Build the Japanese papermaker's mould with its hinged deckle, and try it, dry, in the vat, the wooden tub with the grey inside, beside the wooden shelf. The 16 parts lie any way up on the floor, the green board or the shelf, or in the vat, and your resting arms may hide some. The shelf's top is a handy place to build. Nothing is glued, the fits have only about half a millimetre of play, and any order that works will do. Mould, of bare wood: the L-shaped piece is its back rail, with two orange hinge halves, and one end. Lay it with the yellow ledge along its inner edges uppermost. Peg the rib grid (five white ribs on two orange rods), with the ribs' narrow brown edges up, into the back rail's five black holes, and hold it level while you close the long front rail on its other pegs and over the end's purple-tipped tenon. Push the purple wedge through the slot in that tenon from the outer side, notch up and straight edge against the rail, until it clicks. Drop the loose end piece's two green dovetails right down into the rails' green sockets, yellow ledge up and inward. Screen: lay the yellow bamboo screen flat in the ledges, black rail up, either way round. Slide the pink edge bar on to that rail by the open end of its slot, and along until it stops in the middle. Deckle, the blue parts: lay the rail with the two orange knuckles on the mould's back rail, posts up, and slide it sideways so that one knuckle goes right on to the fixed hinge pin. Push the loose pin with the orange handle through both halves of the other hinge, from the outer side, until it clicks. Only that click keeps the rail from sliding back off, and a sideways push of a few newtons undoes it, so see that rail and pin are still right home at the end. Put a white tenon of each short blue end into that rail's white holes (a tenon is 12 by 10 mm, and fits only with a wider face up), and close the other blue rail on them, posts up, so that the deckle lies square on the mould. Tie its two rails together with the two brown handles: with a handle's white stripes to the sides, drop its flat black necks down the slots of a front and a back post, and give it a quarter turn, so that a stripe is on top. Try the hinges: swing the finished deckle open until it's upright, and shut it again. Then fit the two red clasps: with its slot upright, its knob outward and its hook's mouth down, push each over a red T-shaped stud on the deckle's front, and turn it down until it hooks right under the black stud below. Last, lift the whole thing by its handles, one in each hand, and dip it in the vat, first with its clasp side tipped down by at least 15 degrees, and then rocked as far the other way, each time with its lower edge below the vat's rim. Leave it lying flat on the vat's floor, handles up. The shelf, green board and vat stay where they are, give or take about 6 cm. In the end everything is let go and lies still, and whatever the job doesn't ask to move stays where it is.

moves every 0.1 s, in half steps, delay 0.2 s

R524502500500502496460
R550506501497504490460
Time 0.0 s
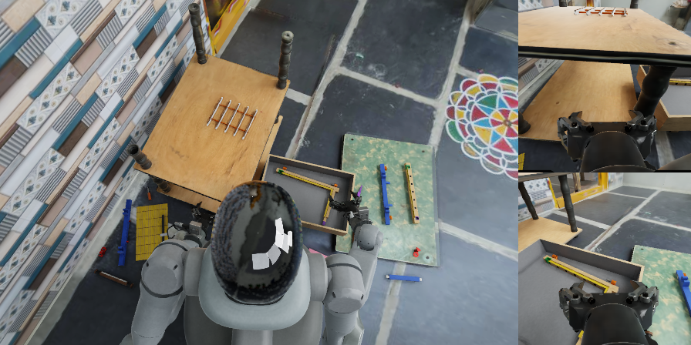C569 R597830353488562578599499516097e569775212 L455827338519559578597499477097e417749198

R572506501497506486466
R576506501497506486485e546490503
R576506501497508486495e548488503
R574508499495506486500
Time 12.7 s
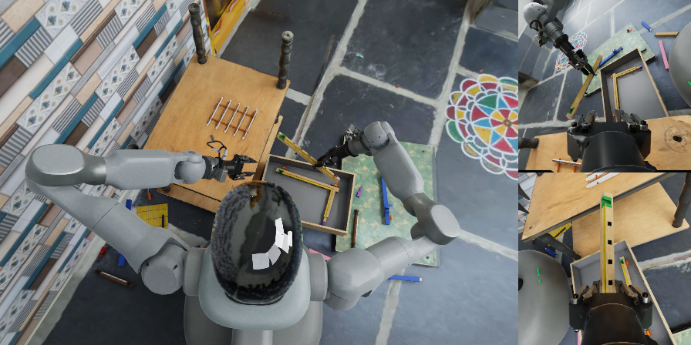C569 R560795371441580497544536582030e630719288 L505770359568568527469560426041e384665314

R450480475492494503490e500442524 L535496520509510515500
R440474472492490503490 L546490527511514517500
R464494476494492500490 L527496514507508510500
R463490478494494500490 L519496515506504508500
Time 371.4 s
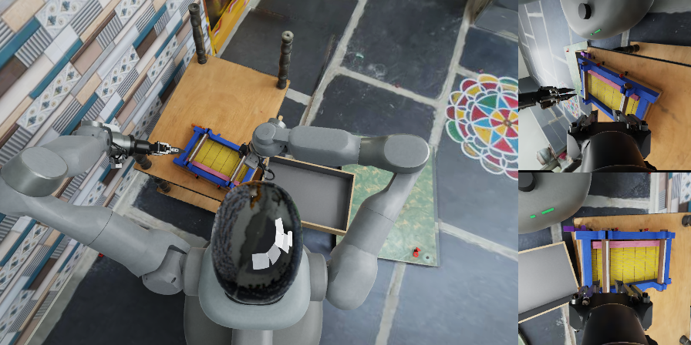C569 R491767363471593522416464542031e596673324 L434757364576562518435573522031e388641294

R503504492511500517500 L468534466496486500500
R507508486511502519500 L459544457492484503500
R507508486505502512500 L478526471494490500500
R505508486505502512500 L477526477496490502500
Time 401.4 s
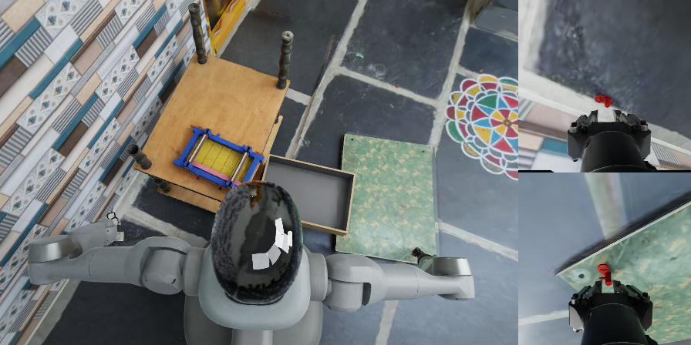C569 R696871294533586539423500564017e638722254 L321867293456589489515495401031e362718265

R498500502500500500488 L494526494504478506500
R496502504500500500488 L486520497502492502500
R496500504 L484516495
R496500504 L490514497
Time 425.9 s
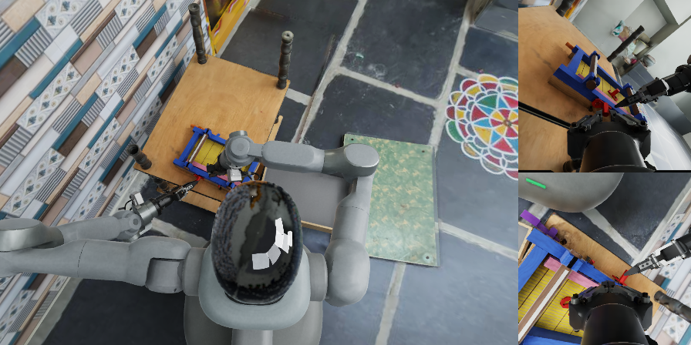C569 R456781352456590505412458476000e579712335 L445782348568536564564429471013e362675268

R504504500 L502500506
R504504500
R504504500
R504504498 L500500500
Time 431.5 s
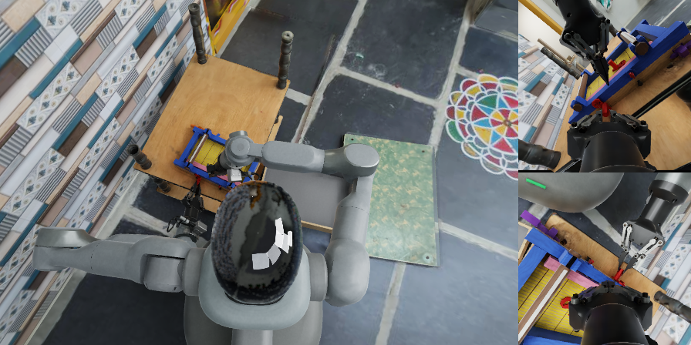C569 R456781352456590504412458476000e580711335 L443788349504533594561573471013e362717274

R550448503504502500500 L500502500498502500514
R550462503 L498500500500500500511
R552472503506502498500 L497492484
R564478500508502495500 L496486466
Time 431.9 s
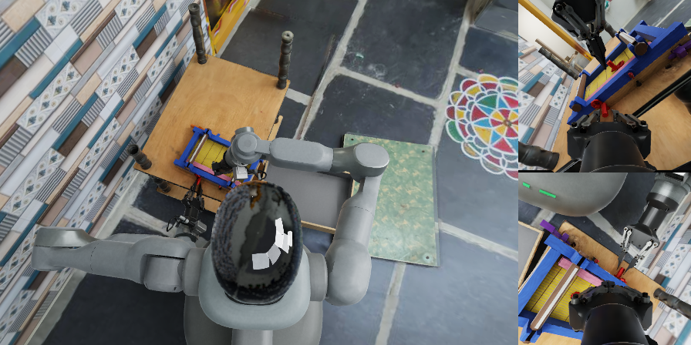C569 R464773351458590505411460477000e586707333 L444788349505534594561573470025e362716273

R568478500508502495500 L495488456
R570478500508502497500 L476486471504502506500
R570480498508504497500 L455484485509506511500
R570480498508504495500 L443486492509506513500
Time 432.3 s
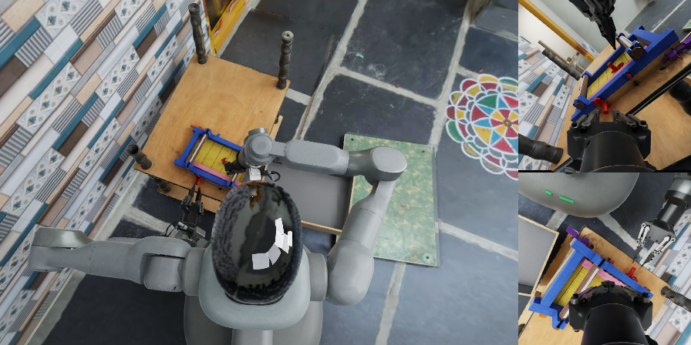C569 R477770350461591510410464477000e596704328 L442784343506532595561574471025e361711273

R568480498508504495500 L438490508507508518510
R566478496508504495500 L436490526505510520510
R568480496508504495500 L432486538505512522507
R542484497506502498500 L454488529505508514500
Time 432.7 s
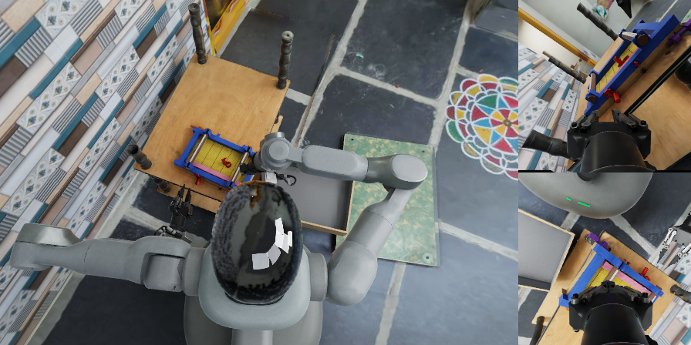C569 R491768349465592515408468478000e607701322 L431781344509528596550582471033e360698273

R546484499506502498500 L458492529499506516500
R560480496508502497500 L454494535491508521500
R568478498510504495500 L448488539493510522500
R564480494510506495500e545474449 L447490541490512525500e523412509
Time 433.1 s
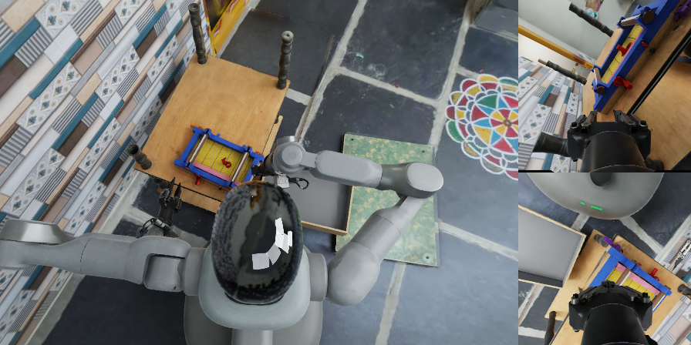C569 R500766348467593518407471478000e614699315 L423780349512530595540586468034e361685272

R562480492508504495500e543474447 L441496544484512531500e529406510
R538488496 L449492549484514533500
R512494501 L455494551484516531500
R500496502 L470488556484516529500
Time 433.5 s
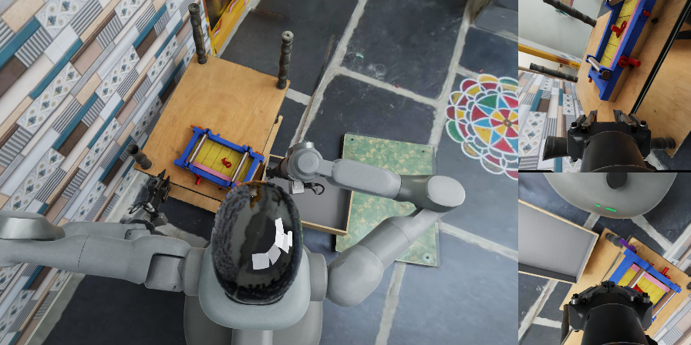C569 R513763347471593524405475480000e622696306 L412780357514545588517587453034e366666273

R500496502 L480482559484518529500
R500494502e502480496 L492472563484518529500
R500494502e502476496 L496464566486518529500
L512456563486520527500
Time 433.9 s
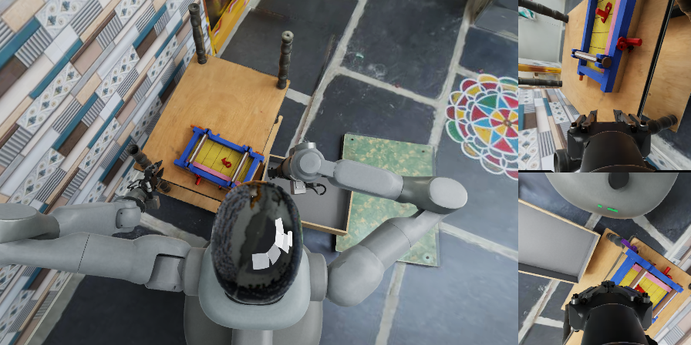C569 R513763347470593524405475479000e623695305 L409779368514560579492580440034e371655272

L518452563486520527500
L513464541493512516500
R498496500 L524470535493510514500
L540476532483514521500
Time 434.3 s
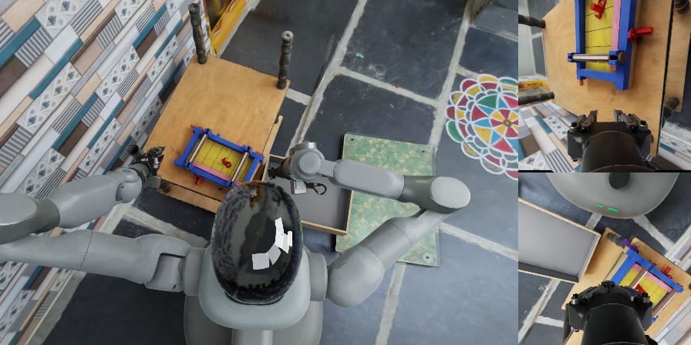C569 R513763347471593524405475479000e623693305 L412772377513570571473571435034e375648274

L536468536491512517500
Re500484498 L544478525491512515500
Re500484496 L557488512483514517500
L553482517489514513500
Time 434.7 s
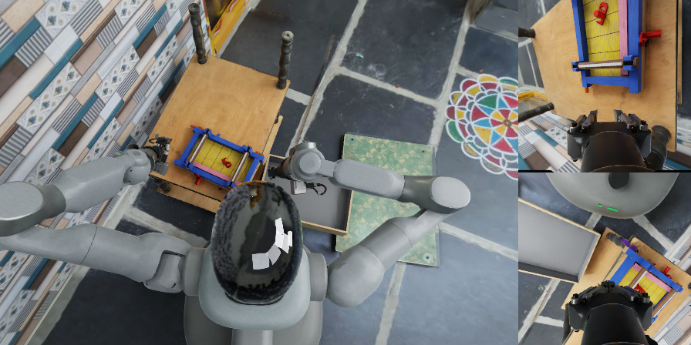C569 R513763347470592524405475479000e623692305 L419768382510577563459560432034e379645280

L553486507489514513500
L562492492483514517500
L562490496487514515500
L560494492487514513500e545480541
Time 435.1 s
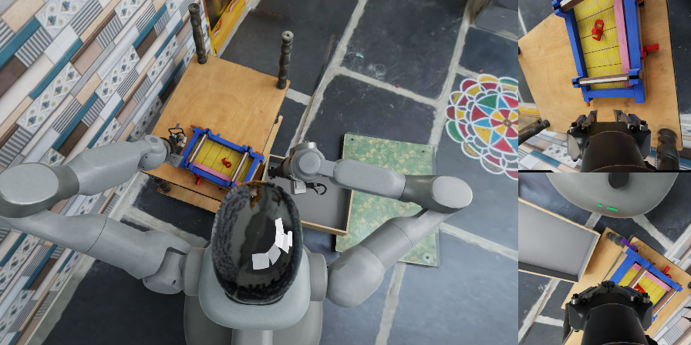C569 R513763347471593524405475479000e623691305 L432766382506586551445545430034e388639290

L563496484485514515500e553480545
L561494488487512515500
L561496486487512515500
L565498482485514515500
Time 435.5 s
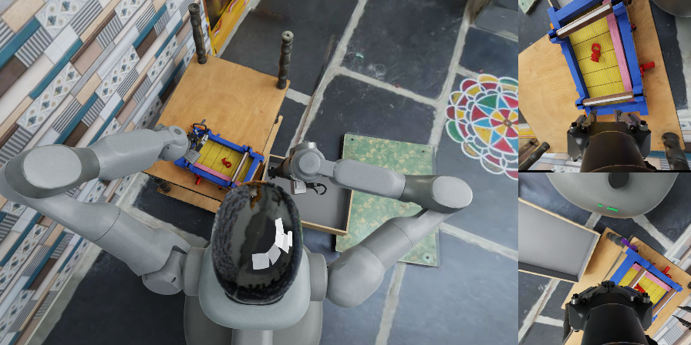C569 R513763347471593524405475479000e623690305 L444766378501591541434531431034e400634299

Re500488498 L567500482485514513500
Re500488498 L565498480487514513500
L563496480489512513500
L557496482491510511500
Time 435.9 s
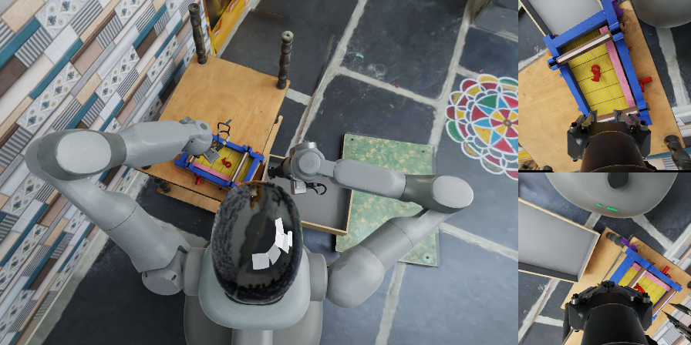C569 R513763347471592524405475480000e623690304 L456766373494595530425516435034e413630307

L545496487493510508500e536502524
L528496494496506504500e515506515
L524498494496504504500
L522498493496504504500
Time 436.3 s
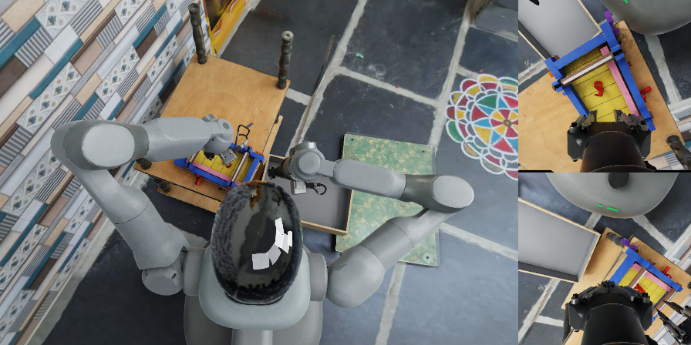C569 R513763347471593524405475479000e623689304 L465766369490596525420507440034e422629311

L524496494496504504500
L518498495
L518498497498502502500e497512514
L516498495498502502500e493514514
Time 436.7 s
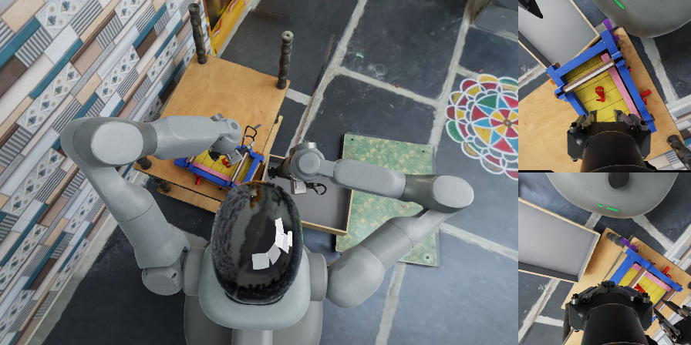C569 R513763347471593524405475479000e623689304 L469765367487597522419503442034e425630313

L520498497498502500500
L516498497498502502500
L510498499
L506498502e492508506
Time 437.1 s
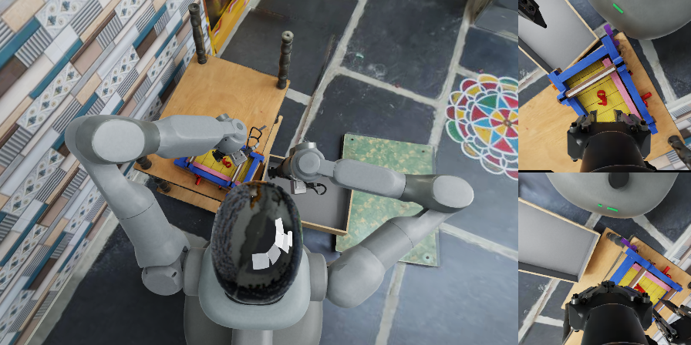C569 R513763347471593524405475479000e623689304 L471765366486597521418500443034e425631315

L504498502e490508507
L504500502
L502498504
L502498504
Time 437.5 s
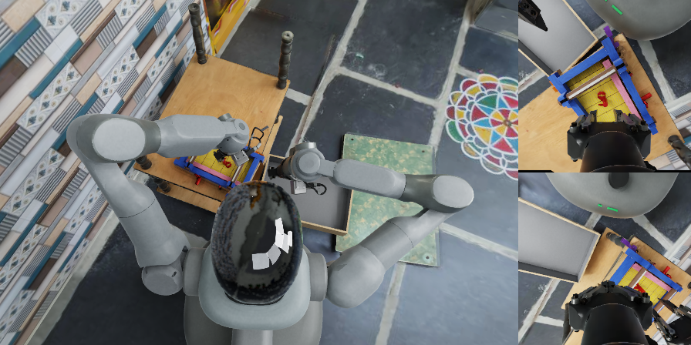C569 R513763347471593524405475479000e623689304 L472765366485597521418500443034e425632316

hold
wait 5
L496518502
L492538505
L488548505498502500500
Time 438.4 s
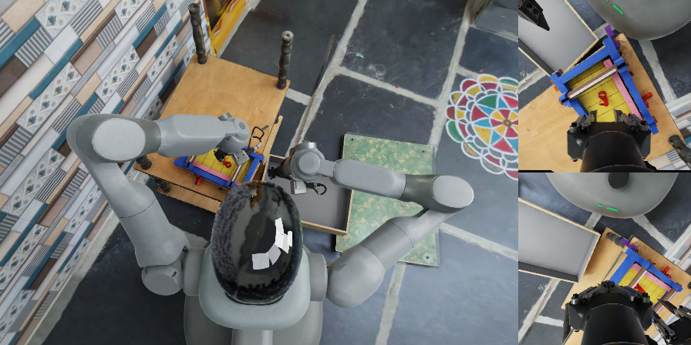C569 R513763347471593524405475479000e623689304 L472766366486597521418500443034e425633317

L488546505e492532531
L490538507e488530527
L494532504
L498516504
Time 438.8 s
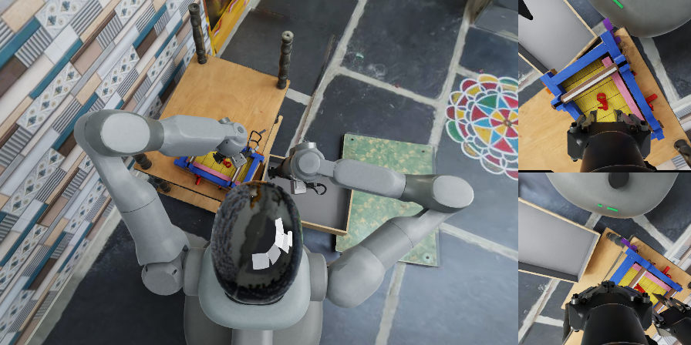C569 R513763347471593524405475479000e623689304 L470774367486597520417499444034e425637322

L496514502
L498514506
L496516504
L496514506e491516511
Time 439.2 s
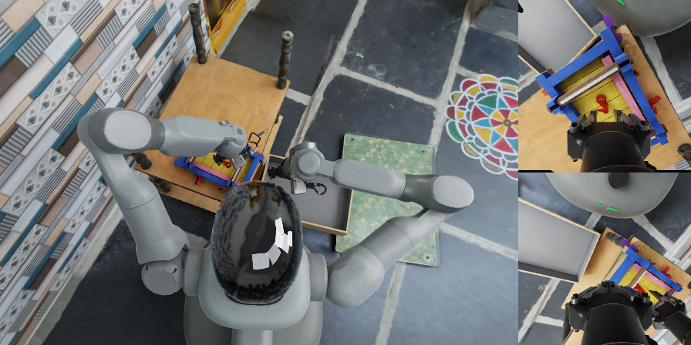C569 R513763347471593524405475479000e623689304 L469779368486597520417500444034e425640325

L496514504e489516511
L498514502
L498512504
L498506504502500500466
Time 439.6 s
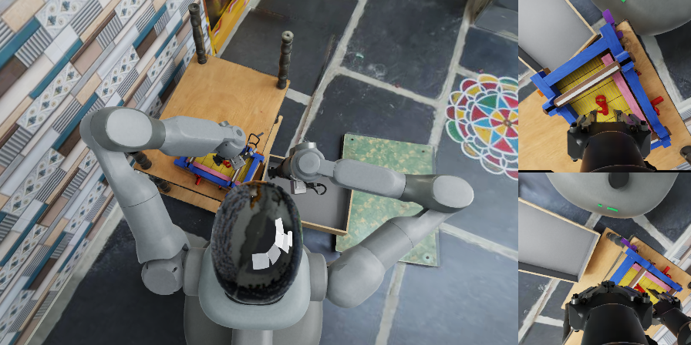C569 R513763347471593524405475479000e623689304 L469781369486597520417499444034e424642326

L498502502502500500466
L500500500500500500478
L500502498500500500489
L500502498500500500489
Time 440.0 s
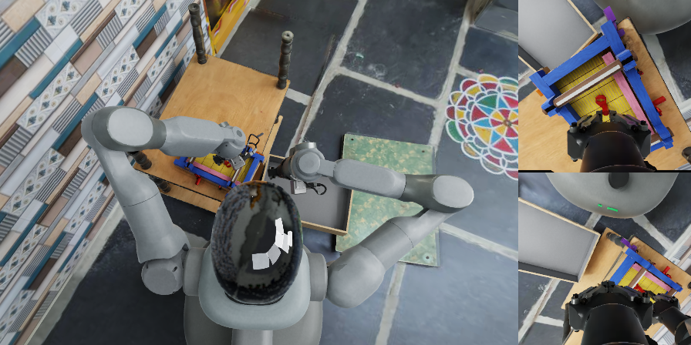C569 R513763347471593524405475479000e623689304 L469782369486597521417500444013e424643327

L500502498500502500489
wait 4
L500476498
L500452498
L496438496495492492490
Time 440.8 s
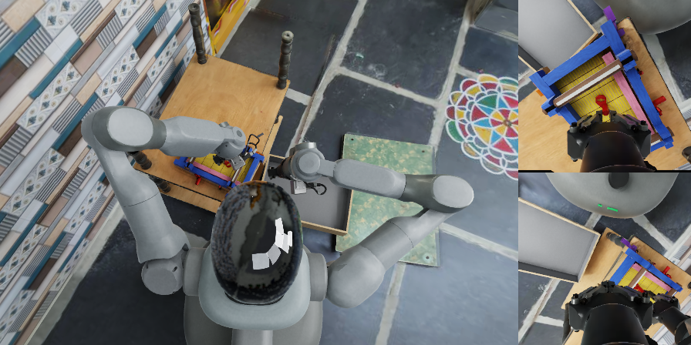C569 R513763347471593524405475479000e623689304 L469781369486597521417500444013e422642326

L487440491489484487490
L485452491485478483490
L487466489485474481490
L493474484483474479490
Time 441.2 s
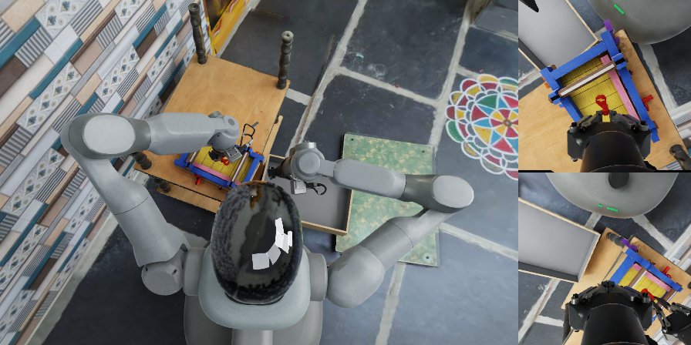C569 R513763347471593524405475479000e623689304 L467771367490599514422501438013e416639320

L499476482483478477490
L505478482483478477490
L509478477483478477490
L513478477483478477490
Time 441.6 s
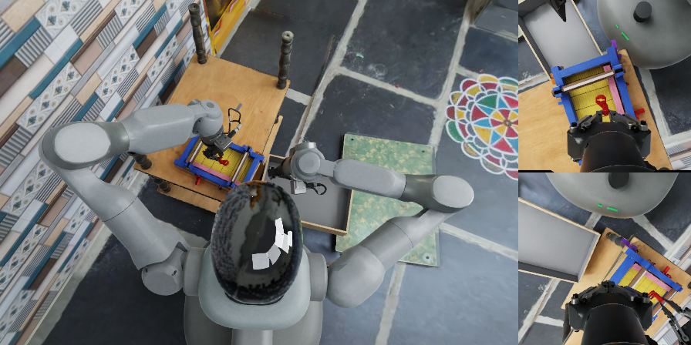C569 R513763347471593524405475479000e623689304 L467766362505600500434503425013e404642315

L512478475480478475490
L510478473480480475490e447536479
L510480473483480477490
L512484471481480477490
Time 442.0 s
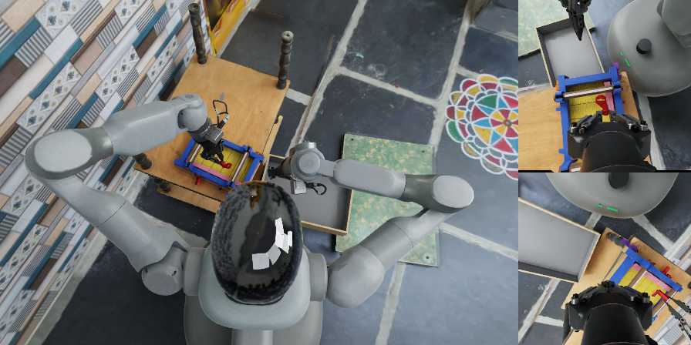C569 R513763347471593524405475479000e623689304 L469761356523597487448501415013e394647311

L508490467479480477490
L506494468479480477490
L506496466479480477490
L508498463477480477490
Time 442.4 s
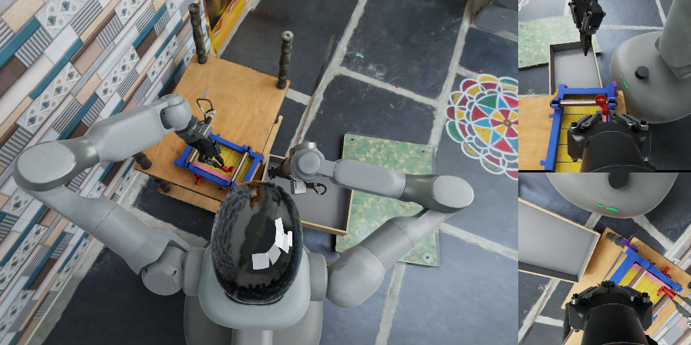C569 R513763347471593524405475479000e623689304 L472758349544587478463495407013e383656306

L508500461477480477490
L506502464477482479490
L508502461477482479490
L508504463477480477490
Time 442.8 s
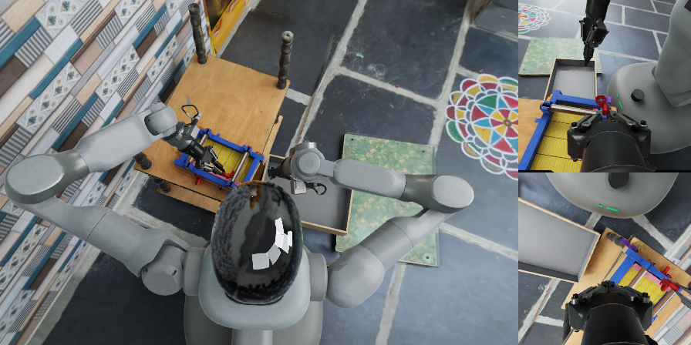C569 R513763347471593524405475479000e623689304 L474757343559576472473486405013e376664301

L508504463475480478490
L508506465475482480490
L508504465477482479490
R482508501502502502500 L506506464477482477490
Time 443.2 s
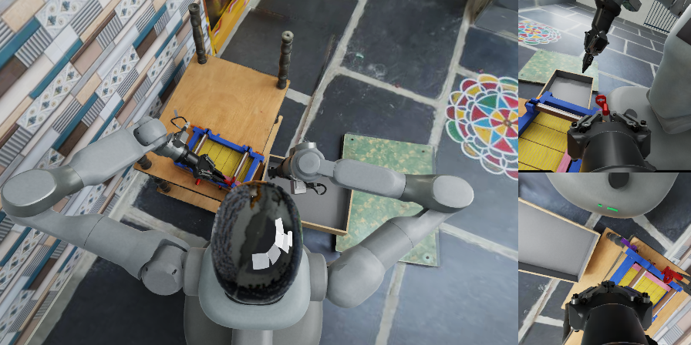C569 R513763347471593524405475479000e623689305 L475757337574560470484473405013e369674295

R462516502 L506508466475482478490
R444526496504500502500 L504512470477482481490
R434530500 L502512472479484483490
R445526493502500500500 L503510480485488487490
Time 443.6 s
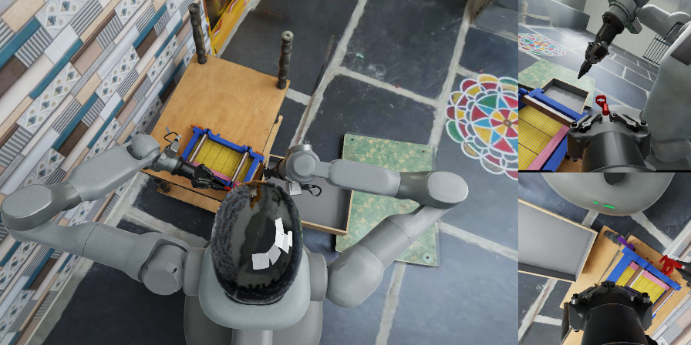C569 R507765348470591528405475481000e619690310 L476759330587541473492457410013e364684287

R448526497504500500500 L503510482485486487490
R442532500504502502500 L505510482483484485490
R448532497502500502500 L503514480485486487490
R472540496 L503514482483484487490
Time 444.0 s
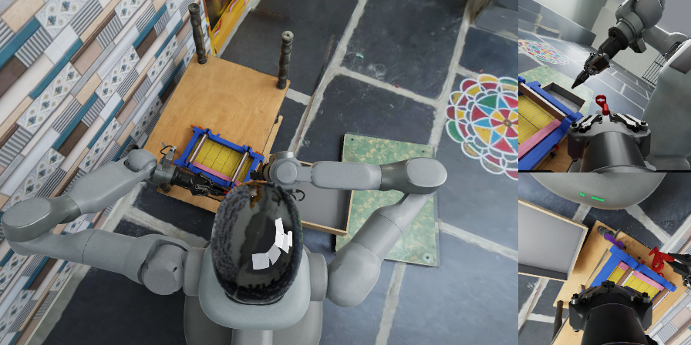C569 R497769348469590530405474481000e611692318 L477760327593530477496448415013e362690281

R490552499 L503516482479478483490
R500538498 L501520480477476483490
R502514498 L501518480477476483490
L499514482477476483490
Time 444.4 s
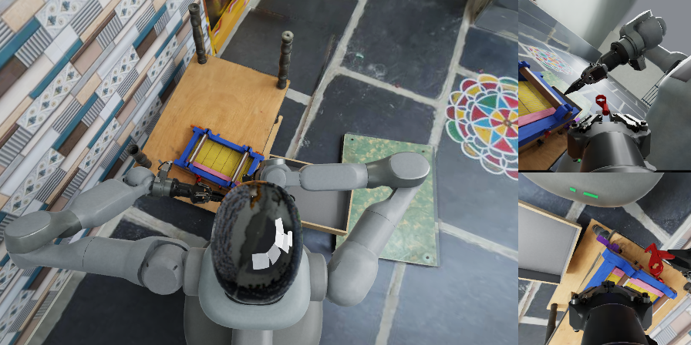C569 R492777348469590531406474480000e605696323 L477763323598518487501437422013e360697273

L497514482477474481490
L495512484477474483490
L493512484477474483490
L491508491479474483490
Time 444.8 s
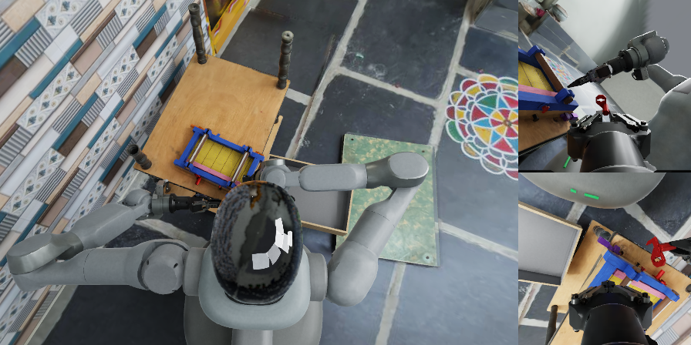C569 R492778348469590531405474480000e605697323 L476767320600503506507423436013e360706259

L492512493479474485490
L492512495477474487490
L490512497477472487490
L490510501479472487490
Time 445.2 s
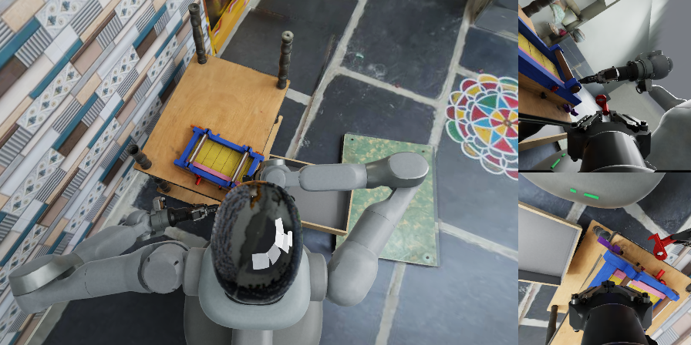C569 R492778348469590531405474480000e605697323 L473769319597495525509413451013e362711246

L490508503479472487490
L490506507477472487490
L489508509477472489490
L489506513479474489490
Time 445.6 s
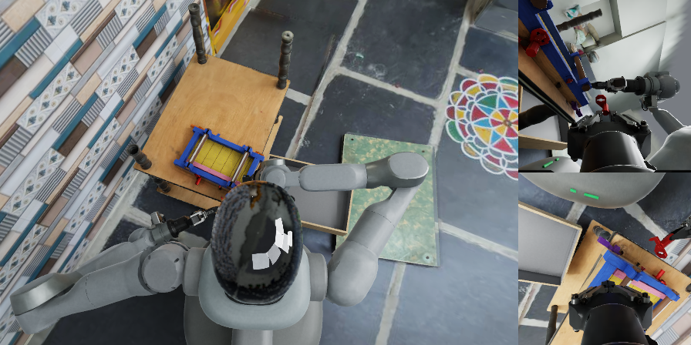C569 R492778348469590531405474481000e605697323 L471772320588493546509406468013e365712236

L489504515479472487490
L491502523479472489490e523508450
L492500527477472489490
L492498535479474487490
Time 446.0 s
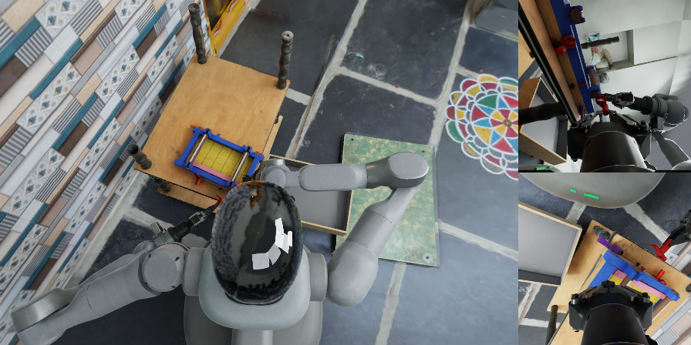C569 R492778348469590531405474481000e605697323 L467774324577496564507401485013e369713227

L494500534481476489490
L498498524490484493490
L505504512498494496490
L505514510
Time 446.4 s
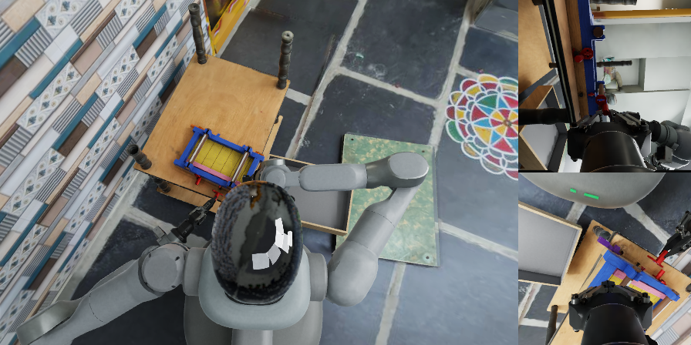C569 R492778348469590531405474481000e605697323 L465775330566500575502400499013e372715221

L503520508
L502518506
L502516506
L502514506
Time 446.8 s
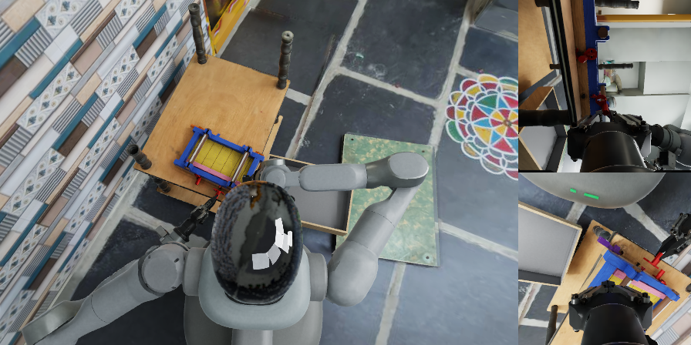C569 R492778348469590531405474481000e605697323 L466777332564500576501400499013e373719221

L502514504
L502514504
L502508502e508510494
Le507506492
